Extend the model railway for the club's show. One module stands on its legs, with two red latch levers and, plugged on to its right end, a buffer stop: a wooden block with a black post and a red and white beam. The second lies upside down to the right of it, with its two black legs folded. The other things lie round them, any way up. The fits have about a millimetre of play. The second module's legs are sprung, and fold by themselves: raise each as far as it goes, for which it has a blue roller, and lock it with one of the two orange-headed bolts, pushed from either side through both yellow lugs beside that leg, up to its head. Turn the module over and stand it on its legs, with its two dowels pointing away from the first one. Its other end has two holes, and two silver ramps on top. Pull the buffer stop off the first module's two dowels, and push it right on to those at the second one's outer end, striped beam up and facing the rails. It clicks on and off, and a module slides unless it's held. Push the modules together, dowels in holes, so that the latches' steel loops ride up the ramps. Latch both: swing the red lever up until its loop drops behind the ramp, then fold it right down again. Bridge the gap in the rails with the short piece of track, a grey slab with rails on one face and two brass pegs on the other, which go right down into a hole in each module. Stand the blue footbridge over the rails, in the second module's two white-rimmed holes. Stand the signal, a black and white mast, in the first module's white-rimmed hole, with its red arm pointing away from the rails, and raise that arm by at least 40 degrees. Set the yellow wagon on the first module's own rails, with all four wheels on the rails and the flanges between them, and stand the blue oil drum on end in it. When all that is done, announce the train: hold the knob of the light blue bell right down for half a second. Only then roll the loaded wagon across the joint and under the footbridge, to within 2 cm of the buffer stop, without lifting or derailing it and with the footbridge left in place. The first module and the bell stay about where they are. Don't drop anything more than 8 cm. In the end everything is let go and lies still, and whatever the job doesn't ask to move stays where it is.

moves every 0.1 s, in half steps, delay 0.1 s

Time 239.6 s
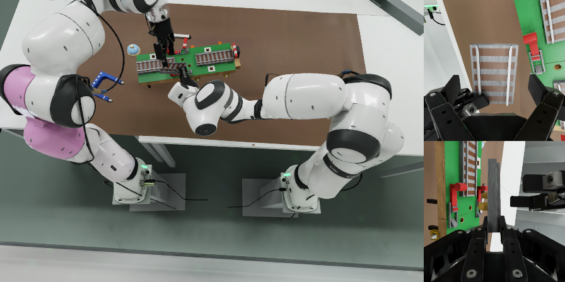C573 R475711387468537587489407536018e592630299 L463710393509592461520536591088e409629311

L511528483
L511524485502502494500
L513524487504502494500
L513524487504500494500
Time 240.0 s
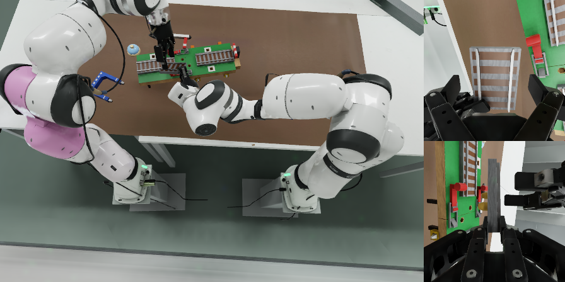C573 R475711387468537587489407536018e592630299 L463713392508591460520538590088e410629311

L515526485504500494500
L515526485504500494500
L515520485504500494500
L513514487504500494500
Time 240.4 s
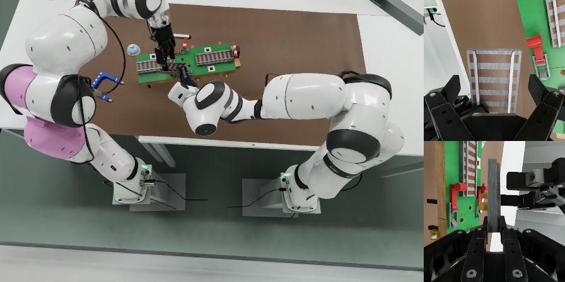C573 R475711387468537587489407536018e592630299 L463715391508591460521538590088e410629311

L513510489504500494500
L514508491504500494500
L514508491504500494500
L514508491504498494500
L511506489504498494500
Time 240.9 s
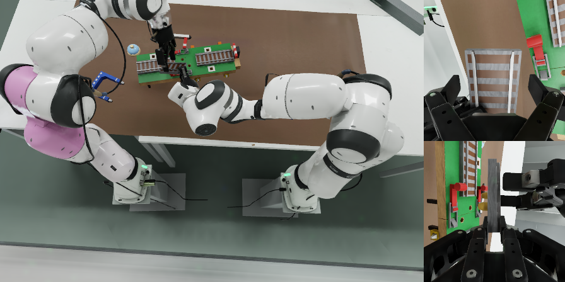C573 R475711387468537587489407536018e592630299 L464716391508591460521537590088e410629311

L507502490
L501496490
L500494494
L500494498
